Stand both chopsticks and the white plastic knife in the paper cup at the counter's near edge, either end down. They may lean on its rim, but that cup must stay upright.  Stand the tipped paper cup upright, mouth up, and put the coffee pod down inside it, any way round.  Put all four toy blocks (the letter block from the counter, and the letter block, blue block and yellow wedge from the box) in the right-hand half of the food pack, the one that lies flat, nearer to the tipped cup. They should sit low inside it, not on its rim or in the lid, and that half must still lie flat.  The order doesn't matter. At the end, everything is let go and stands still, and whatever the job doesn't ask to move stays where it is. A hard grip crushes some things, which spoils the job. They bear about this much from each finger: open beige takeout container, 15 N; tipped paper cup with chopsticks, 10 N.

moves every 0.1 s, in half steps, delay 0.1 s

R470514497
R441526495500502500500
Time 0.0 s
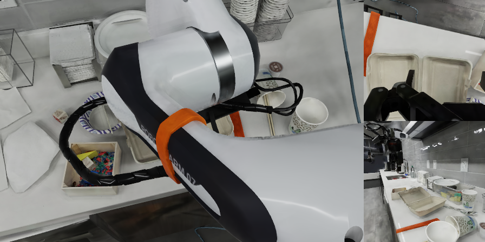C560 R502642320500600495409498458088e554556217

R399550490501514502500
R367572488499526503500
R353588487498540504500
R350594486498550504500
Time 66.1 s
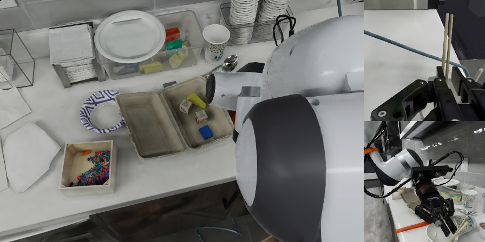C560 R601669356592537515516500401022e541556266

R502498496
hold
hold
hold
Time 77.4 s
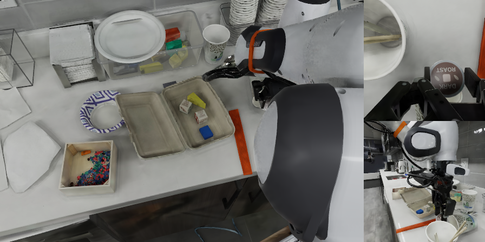C560 R568685363504600493400503491050e545557267

R512538548
R511530547
R511524538
R512518528
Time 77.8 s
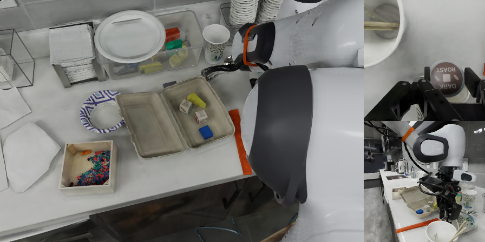C560 R568689368504600491400503492050e544559274

R512514521
R512512516
R512510516
R512510516
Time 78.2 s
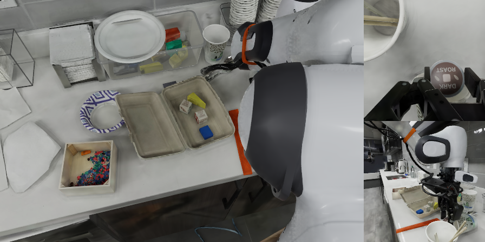C560 R568689369504600491400503492050e544560276

R511510514
R508510509
R506506506
hold
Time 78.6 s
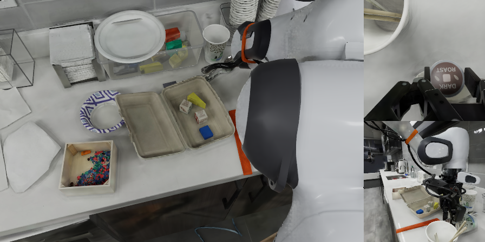C560 R569691371505599491400504492050e544561278

hold
R498496497
R498496497
R498498497
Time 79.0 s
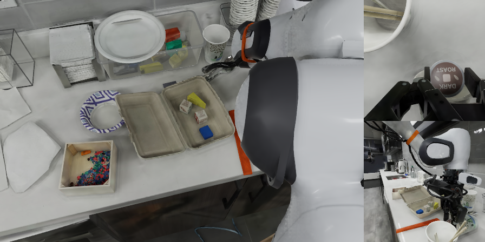C560 R570691371505599491400504492050e544562279

R498498497
R498498497
R498498497
R498498497
R498498497
R498498497500500500514
R498496497
R498496497
R500498496500500500496
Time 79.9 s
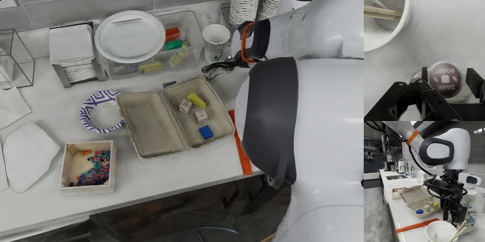C560 R570691371505599491400504492060e544562279

R500498496500500500489
R500500496500500500491
hold
hold
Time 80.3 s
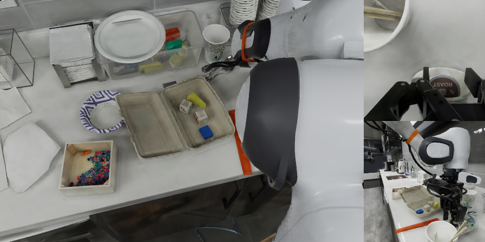C560 R570691371505599491400504492053e544562279

hold
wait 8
R505480488
R508460474
R512448472502484492500
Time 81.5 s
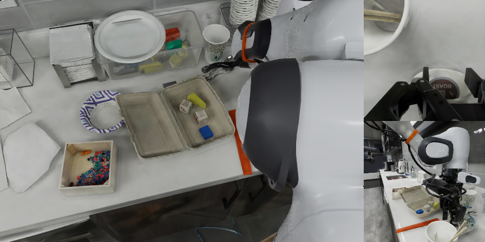C560 R569690370504599491400504492053e544561277

R516444472504468484500
R514456480508446474500
R509470488509430469500
R502486499513418467500
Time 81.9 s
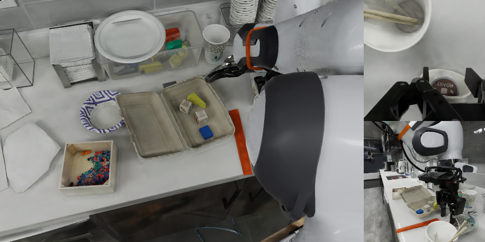C560 R573683368515599495404513475053e545558270

R499496505514412464500
R499500510515410463500
R498502513515408463500
R498506513514410464500
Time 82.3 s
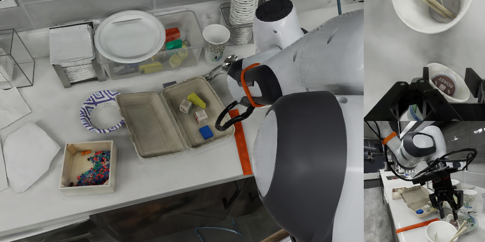C560 R574681369533594512428533439053e545555264

R498506513512412465500
R502510515511418468534
R503512517512424470534
R501516518511434475531
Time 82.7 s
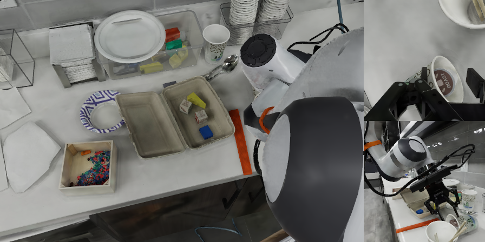C560 R574683372540585535470548418062e546555262

R501522521510440478522
R500528523506454483512
R501532530505466488500
R500526532503480494500
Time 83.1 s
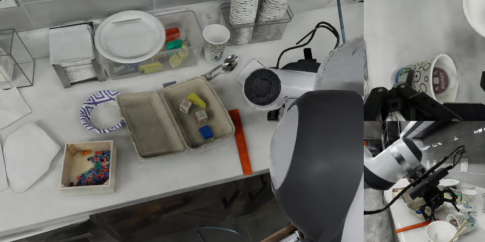C560 R574684372537578551503554416088e548555263

R502520531501490497500
R502516527
R500512523
R499510522
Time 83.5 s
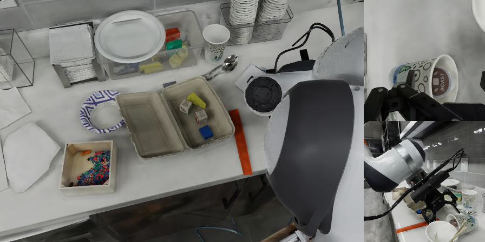C560 R575686373536576553509554417088e547556266

R499508522
R500508519
R501508513
R500506507
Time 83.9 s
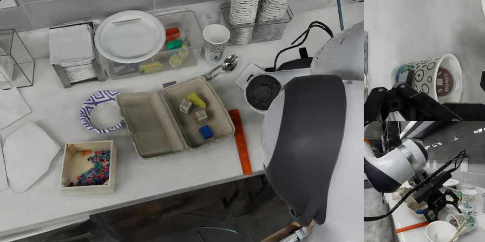C560 R574687375536576554509555417088e547557268

hold
hold
R499496498
R500494496
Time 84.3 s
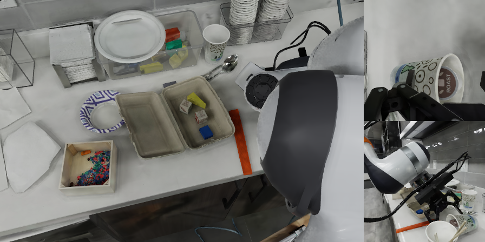C560 R574688376535577554509554417088e547558270

R500496496
R501496497
R501496497
R500496496
R500496496
R500496496
R494504510
R492512526
R490512543
R492512561
R493516571
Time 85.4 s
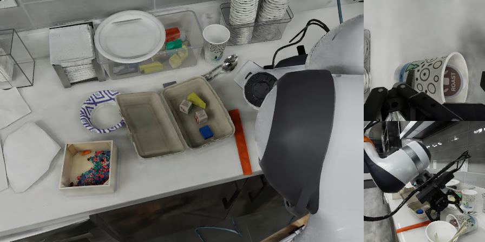C560 R574687378535576555509555417088e546558271

R494518576
R494520576
R494520573
R495508554
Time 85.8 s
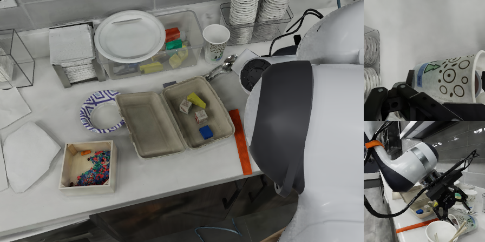C560 R573686387536575555508556418088e545560276

R497494534
R497482527
R497470527
R497462539
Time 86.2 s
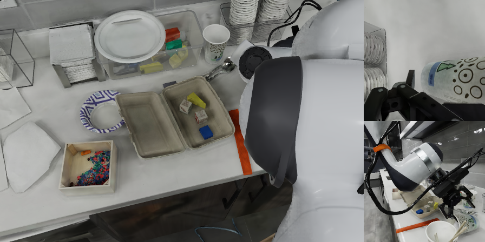C560 R572684393536576555508556417088e544561278

R495456547
R494458557
R497462562
R500470567
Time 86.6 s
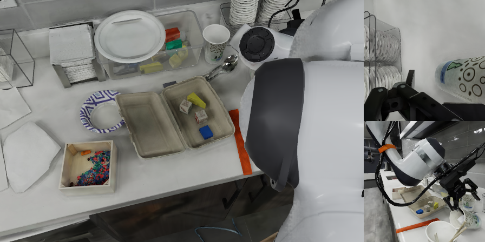C560 R571677400534576556508556418088e544561278

R505480571495500496500
R505492576495500496500
R505502579494500497500
R505510576494502497500
